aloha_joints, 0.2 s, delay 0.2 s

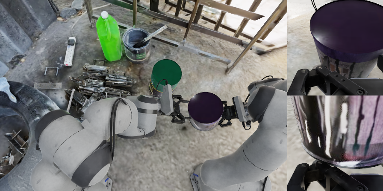R joints -15 23 -24 -139 50 99 12, 325 -361 62, 1 88 -48, 100 -3 -4, 88. L joints -25 10 -20 -138 -119 131 -29, 326 -211 191, -2 -95 -32, -100 2 1, 87. Camera 37 50 1124, 38 -3 -93, -5 -100 1
[-0.439, 0.180, -0.342, -2.412, -2.076, 2.284, -0.511, 1.00, -0.256, 0.403, -0.427, -2.431, 0.878, 1.732, 0.203, 1.00]

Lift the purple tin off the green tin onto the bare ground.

[-0.450, 0.291, -0.350, -2.348, -2.138, 2.270, -0.406, 0.99, -0.269, 0.470, -0.381, -2.405, 0.926, 1.682, 0.115, 1.00]
